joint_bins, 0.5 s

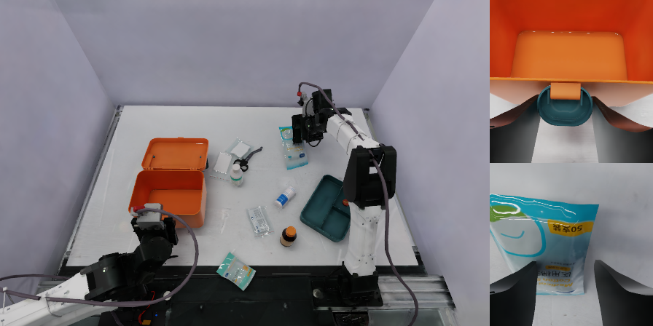R joints 5 129 108 -37 -11 -5, 532 -233 70, 52 23 -83, 26 -96 -10, 52. L joints -63 21 15 -32 -57 -34, 185 233 107, 94 0 -33, 1 -100 2, 49. Camera -96 9 839, 56 -2 -83, -2 -100 2

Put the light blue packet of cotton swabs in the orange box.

116 140 121 160 71 73 153 127 130 128 126 128 130 15
